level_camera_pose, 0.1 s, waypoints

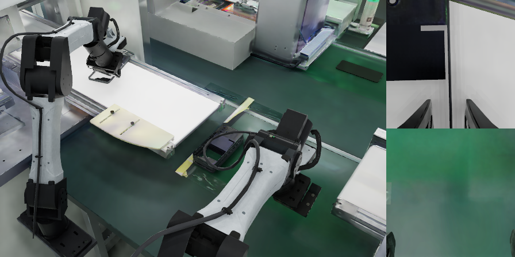R 190 649 506, 27 89 37, 80 0 -60, 97. L -260 704 1041, 15 89 43, 94 0 -34, 29. Camera 822, 0 67 74, 100 0 0
R548662377527589537580500440097 L435676510515589543594500466029

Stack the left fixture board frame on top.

R548662377528589536580499440098 L435676509515590542594500467030
